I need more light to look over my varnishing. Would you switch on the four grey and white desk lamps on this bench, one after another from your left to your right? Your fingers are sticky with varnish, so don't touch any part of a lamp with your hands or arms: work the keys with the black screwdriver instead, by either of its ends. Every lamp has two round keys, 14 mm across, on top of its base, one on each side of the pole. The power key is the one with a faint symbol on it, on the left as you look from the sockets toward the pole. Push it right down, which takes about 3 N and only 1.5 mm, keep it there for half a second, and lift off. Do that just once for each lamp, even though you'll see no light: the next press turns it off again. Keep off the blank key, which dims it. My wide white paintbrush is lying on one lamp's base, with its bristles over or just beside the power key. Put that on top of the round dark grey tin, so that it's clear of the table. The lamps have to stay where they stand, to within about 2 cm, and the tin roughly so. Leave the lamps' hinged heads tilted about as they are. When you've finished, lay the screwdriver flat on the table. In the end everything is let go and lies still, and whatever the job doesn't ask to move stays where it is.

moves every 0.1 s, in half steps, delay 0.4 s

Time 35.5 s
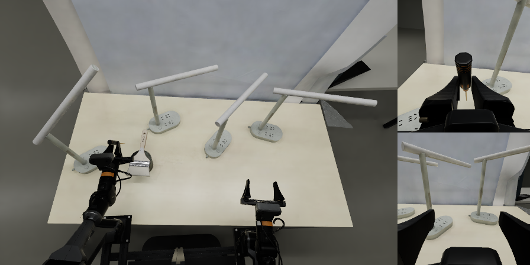C565 R573704296506501600600499494099 L429712335497515599599489505020

L550478527504510498490
L550482531502508500490
L560490537498508502490
L572492544496510502490
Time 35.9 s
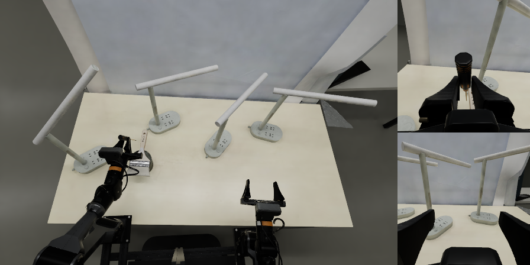C565 R573704296506501600600499494099 L439711340506517598599487496020

L548492531498506502490
L540502542496502506490
L541512554493500512490
L544516564491500515490
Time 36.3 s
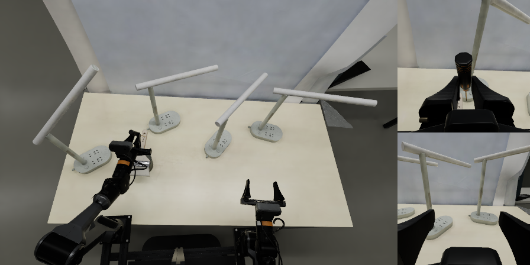C565 R573704296506501600600499494099 L450709345513518598599486490020

L536526568491500517490
L530536570491498519490
L524538567491498519490
L517526547495498514490
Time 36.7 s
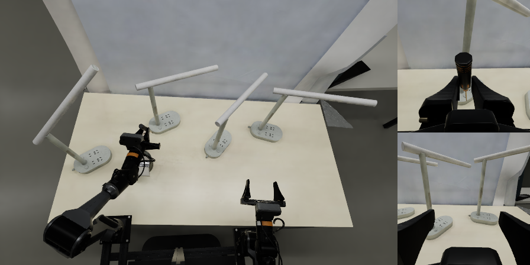C565 R573704296506501600600499494099 L457710351514522596599489488020

L510524538497498510490
L508524532498498508490
L508524530498498508490
L505520526500496506490
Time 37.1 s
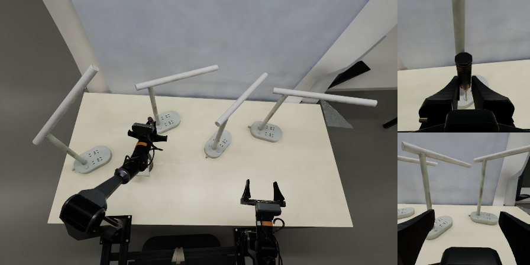C565 R573704296506501600600499494099 L462717361512530595599498488020

L503514522500496506490
L501508520
L501504520504498504490
L501502518504498504490
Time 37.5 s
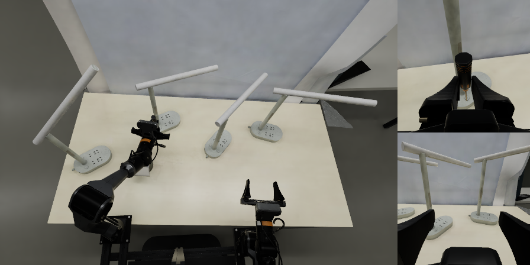C565 R573704296506501600600499494099 L464723366510535593599503488020

L501500520504498504490
L501498520506498504490
L499496516506498504490
L497492512506498504490
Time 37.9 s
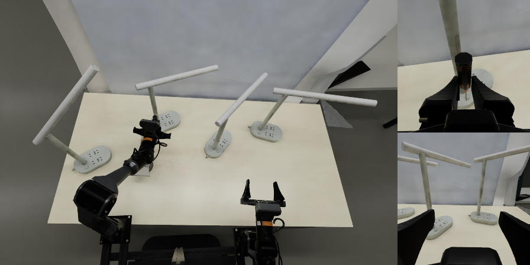C565 R573704296506501600600499494099 L465727368509538592599505489020

L497488510506498502490
L497486510506498502490
L496486508506498502490
L496488508506498502490
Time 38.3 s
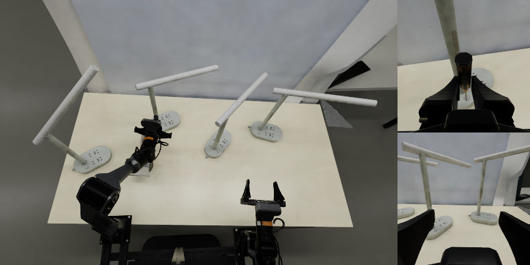C565 R573704296506501600600499494099 L465729370508539592599506489020

L496492508506498502490
L496494506
L498496502
hold
hold
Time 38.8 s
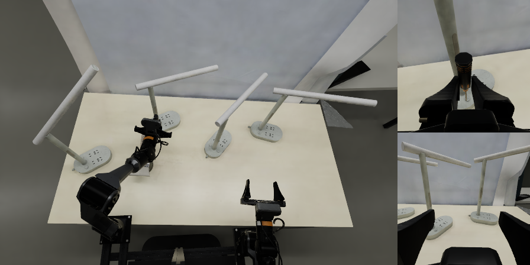C565 R573704296506501600600499494099 L465728370508538592599507489020

hold
L506508506
L509514510498500500490
L511516509
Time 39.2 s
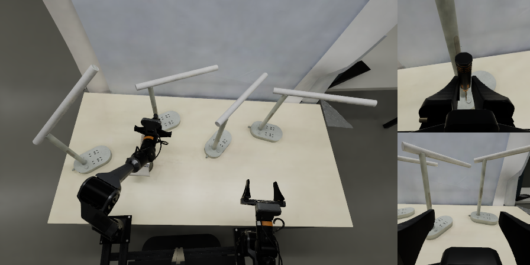C565 R573704296506501600600499494099 L465728371507536593599507490020

L508512504
L506506500
L504502500
hold
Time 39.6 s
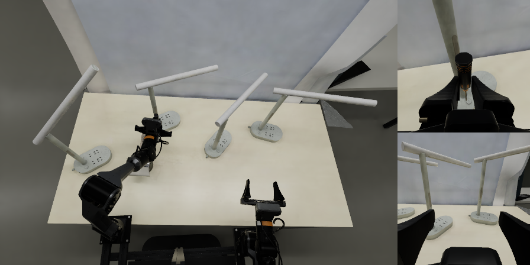C565 R573704296506501600600499494099 L465729372507536593599508489020

L504506502498500500490
L504512502
L502514502496500500490
L502512500
L502512500
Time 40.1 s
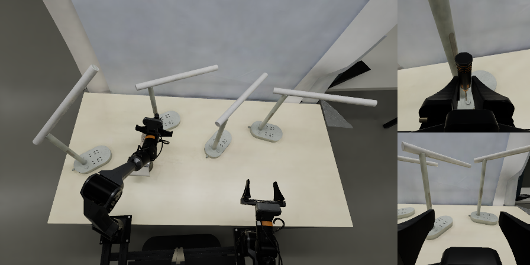C565 R573704296506501600600499494099 L466729372507537593599509489019

L504516498494500500490
L504518498
L504514498
L502514496
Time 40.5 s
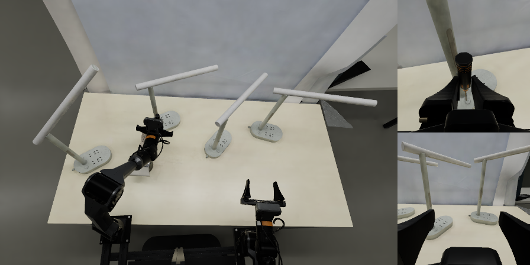C565 R573704296506501600600499494099 L466731373507538592599509489019

L502514496
L502514496
L502514494
L502514494
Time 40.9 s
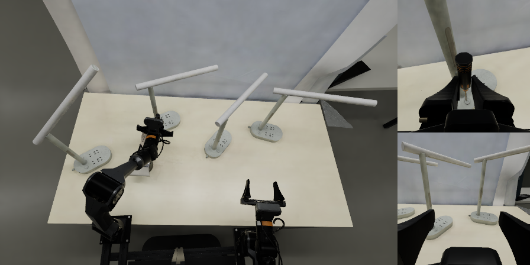C565 R573704296506501600600499494099 L466731373507538592599509489019

L502514496
L502512496
L502512496
L502512496
L502510496
L502510496
L500510496
L500508496
L500508498
L500506498
L500506498
L500506498
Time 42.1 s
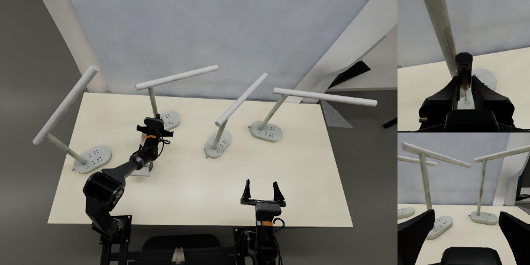C565 R573704296506501600600499494099 L466732373507538592599509489019

L500504498
L500504498
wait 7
L495456488508500496490
L491410476518502491490
L491416480518500493490
L494426496518498495490
L496438508518496495490
L496444508516498497490
L497446510516498497490
L497446510518498497490
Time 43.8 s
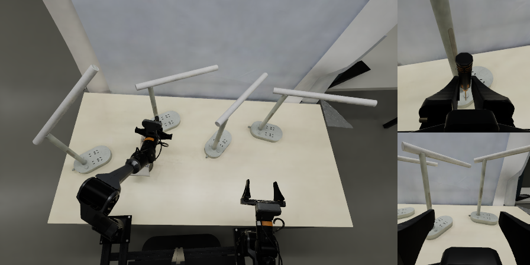C565 R573704296506501600600499494099 L466729369509539592599507487019

L508452496519508509490
L519460481519518523490
L529478472518526533490
L533492472516530537490
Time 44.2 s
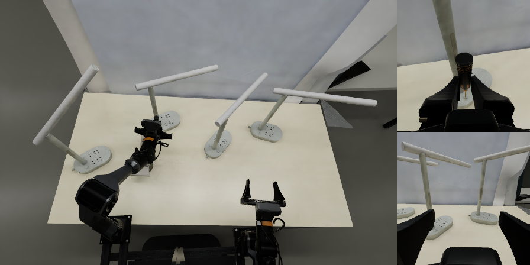C565 R573704296506501600600499494099 L466727368509538592599505488019

L533498476516530537490
L535498478516530537490
L539500478516532537490
L541500478516532537490
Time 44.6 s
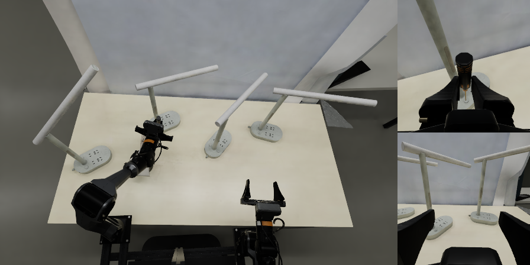C565 R573704296506501600600499494099 L469723366515532594596517479019

L541502476516534535490
L541504474516534535490
L543506472516534535490
L545508472516534535490
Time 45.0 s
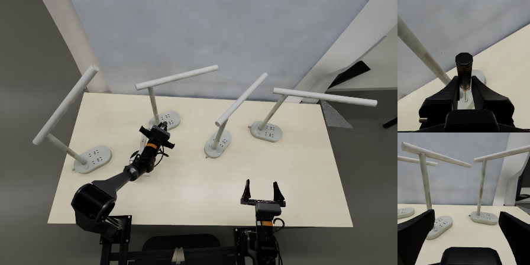C565 R573704296506501600600499494099 L474724362525530592585538464019

L544510470516534533490
L544512470516536533490
L544516466514536533490
L544518466514536533490
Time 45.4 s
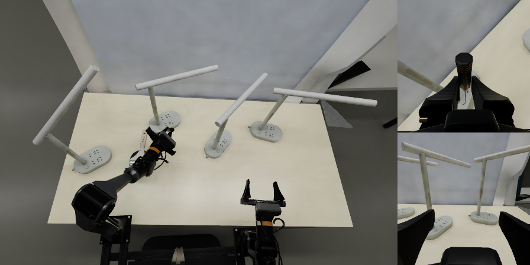C565 R573704296506501600600499494099 L481726357537531588568555452019

L542524464512536533490
L542528462512536533490
L540532460510534536490
L540534460510534536490
